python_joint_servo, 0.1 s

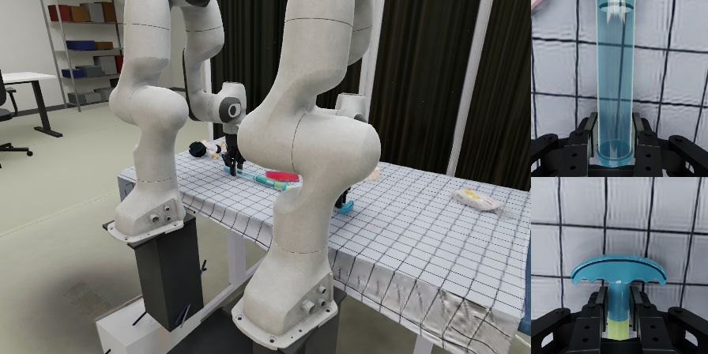R joints 12 11 3 -153 0 165 58, 396 -131 32, 1 1 -100, -100 -6 -1, 18. L joints 3 9 5 -158 -4 167 54, 378 311 25, 0 0 -100, -100 -5 0, 27. Camera -482 -571 520, 70 60 -39, 65 -76 0
right.servo_j([0.218, 0.193, 0.060, -2.678, 0.000, 2.877, 1.011])
right.gripper.move(0.018)
left.servo_j([0.058, 0.155, 0.082, -2.763, -0.074, 2.915, 0.951])
left.gripper.move(0.027)

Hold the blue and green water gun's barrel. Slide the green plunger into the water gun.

right.servo_j([0.323, 0.238, 0.055, -2.615, -0.051, 2.849, 1.158])
right.gripper.move(0.000)
left.gripper.move(0.000)
